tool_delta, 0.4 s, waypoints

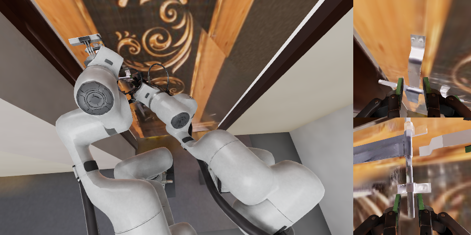R -176 553 444, -61 30 73, -5 -94 35, 30. L -269 451 422, -34 55 77, 92 0 40, 37. Camera 1610, 4 91 42, 100 -4 0

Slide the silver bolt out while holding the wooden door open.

R490501449499498496554 L508501466499498500553
